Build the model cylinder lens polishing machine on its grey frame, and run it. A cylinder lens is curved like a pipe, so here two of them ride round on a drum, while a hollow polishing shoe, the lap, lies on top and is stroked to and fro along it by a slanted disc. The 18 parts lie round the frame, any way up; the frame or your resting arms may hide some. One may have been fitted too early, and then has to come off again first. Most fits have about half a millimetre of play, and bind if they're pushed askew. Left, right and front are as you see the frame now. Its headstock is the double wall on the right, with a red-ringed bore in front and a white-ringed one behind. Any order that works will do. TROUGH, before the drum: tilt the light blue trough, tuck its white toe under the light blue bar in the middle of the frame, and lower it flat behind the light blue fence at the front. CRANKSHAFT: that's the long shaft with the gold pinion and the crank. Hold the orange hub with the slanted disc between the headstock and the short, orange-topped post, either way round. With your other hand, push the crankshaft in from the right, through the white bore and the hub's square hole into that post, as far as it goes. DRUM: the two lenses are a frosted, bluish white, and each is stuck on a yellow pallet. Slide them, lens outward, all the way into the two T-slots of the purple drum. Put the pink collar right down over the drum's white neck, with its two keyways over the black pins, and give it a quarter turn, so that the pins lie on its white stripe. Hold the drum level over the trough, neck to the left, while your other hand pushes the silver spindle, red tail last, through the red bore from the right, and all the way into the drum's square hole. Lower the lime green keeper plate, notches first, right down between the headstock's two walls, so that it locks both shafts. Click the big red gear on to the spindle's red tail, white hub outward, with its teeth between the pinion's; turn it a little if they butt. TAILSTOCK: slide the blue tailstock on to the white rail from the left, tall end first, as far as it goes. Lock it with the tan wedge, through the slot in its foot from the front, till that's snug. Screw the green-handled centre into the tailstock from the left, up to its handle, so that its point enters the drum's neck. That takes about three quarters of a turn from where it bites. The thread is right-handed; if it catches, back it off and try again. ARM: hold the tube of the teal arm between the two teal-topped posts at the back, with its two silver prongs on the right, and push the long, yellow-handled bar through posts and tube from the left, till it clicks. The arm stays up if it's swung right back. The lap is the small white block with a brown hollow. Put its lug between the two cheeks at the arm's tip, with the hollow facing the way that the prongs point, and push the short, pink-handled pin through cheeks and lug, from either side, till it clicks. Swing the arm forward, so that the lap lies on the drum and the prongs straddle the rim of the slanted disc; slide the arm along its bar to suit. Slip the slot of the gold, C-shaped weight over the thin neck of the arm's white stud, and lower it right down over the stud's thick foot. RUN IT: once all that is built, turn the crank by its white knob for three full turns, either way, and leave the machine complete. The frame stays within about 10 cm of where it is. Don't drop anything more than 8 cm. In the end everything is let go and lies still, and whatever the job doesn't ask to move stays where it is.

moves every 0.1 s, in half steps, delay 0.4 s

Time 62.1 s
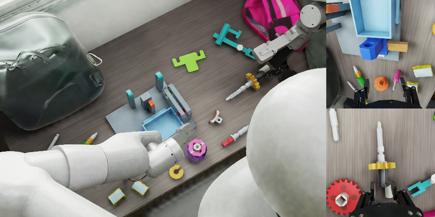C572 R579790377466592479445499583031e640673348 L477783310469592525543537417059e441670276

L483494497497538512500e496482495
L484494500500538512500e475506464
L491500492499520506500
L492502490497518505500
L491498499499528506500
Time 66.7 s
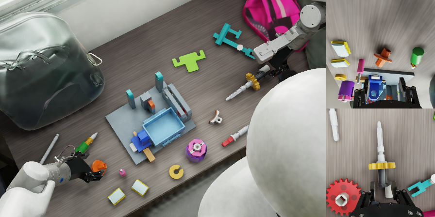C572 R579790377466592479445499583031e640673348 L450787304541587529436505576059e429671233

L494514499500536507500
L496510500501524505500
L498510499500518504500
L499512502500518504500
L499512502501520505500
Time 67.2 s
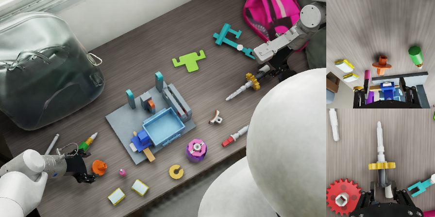C572 R579790377466592479445499583031e640673348 L448790304543589515466501594059e429672242

L497508501501514503500
L496502500
hold
hold
hold
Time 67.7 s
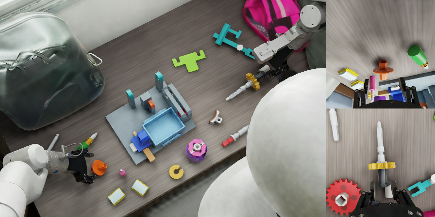C572 R579790377466592479445499583031e640673348 L448793303543590509480499598059e430671249

R494516499
R489528496498498499500
R487532490
R490520494
R494516494
R493516496
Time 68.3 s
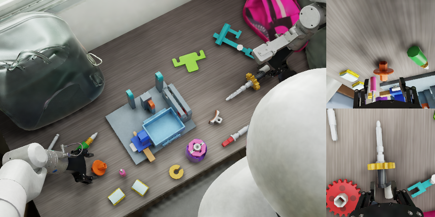C572 R579792376467592478444499583031e639674349 L448793303543590509480500598059e430670251

R494516494
R493514496
R495514497
R495514497
R495512497
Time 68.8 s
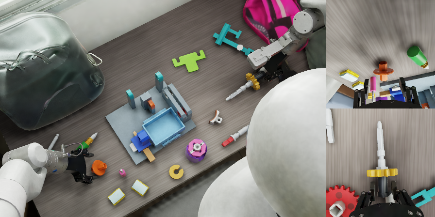C572 R577797375467592478444500583031e636676350 L448793303543590509480500598059e430670251

R497506498
hold
hold
hold
R498500499500500500469
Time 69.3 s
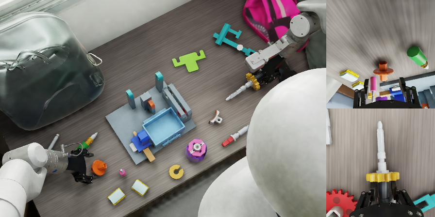C572 R576800374467592478444500583031e634678351 L448793303543590509480500598059e430670251

R498500499500500500469
R498500499500500500480
R498500499500500500482
R500500500500500500482
R500500500500500500482
hold
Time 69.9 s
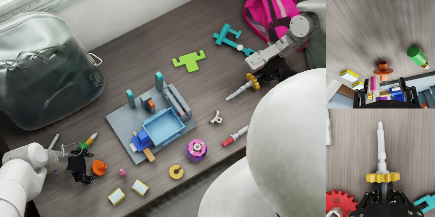C572 R576800374467592478444500583019e634678351 L448793303543590509480500598059e430671251

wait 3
L508516502
L514530504499498502500
L518532501
L511520502
L508516502
L508516502
L508516502
L506514501
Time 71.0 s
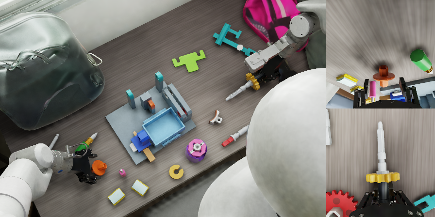C572 R576800374467592478444500583019e634678351 L450798304542590509480500598059e431673253

L505514503
L506514501
L508512502
L506508501
L502502501
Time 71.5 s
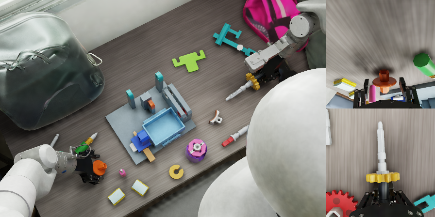C572 R576800374467592478444500583019e634678351 L451802304542590509480500598059e432676255

L501500503
hold
hold
L501500503502500501460
L500500500502500501460
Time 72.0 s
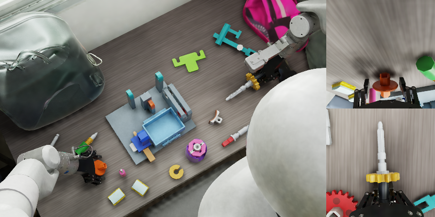C572 R576800374467592478444500583019e634678351 L452803304542590509480500598059e432677256

L501500498500500500460
L498500499500500500460
L500500500500500500460
L500500500500500500460
hold
hold
